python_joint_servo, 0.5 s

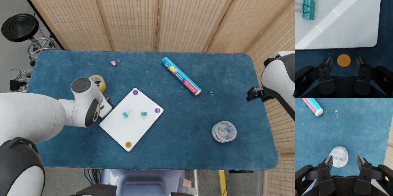R joints 11 -1 -28 -122 -1 120 -68, 513 -402 291, 0 0 -100, 13 -99 0, 50. L joints 3 20 -1 -142 3 162 81, 471 265 28, 0 1 -100, -80 59 0, 48. Camera 245 5 861, 37 3 -93, 10 -99 1
right.servo_j([0.200, -0.025, -0.486, -2.127, -0.016, 2.102, -1.188])
right.gripper.move(0.050)
left.servo_j([0.050, 0.350, -0.017, -2.479, 0.050, 2.830, 1.411])
left.gripper.move(0.048)

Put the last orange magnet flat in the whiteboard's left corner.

left.servo_j([0.071, 0.374, -0.032, -2.463, 0.042, 2.837, 1.447])
